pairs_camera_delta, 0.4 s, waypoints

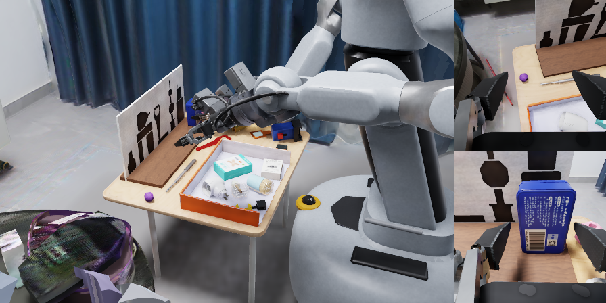R -98 -129 1577, -90 8 43, 34 -48 81, 73. L -98 -33 1134, -69 30 66, 52 -43 74, 74. Camera 756, -1 -86 -51

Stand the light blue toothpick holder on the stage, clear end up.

R: position x=+99 y=-58 z=-24 rotation rx=-3.0 ry=-0.5 rz=-4.2 grip=+1 | L: position x=+134 y=+59 z=+36 rotation rx=+4.1 ry=+11.5 rz=-5.4 grip=-6
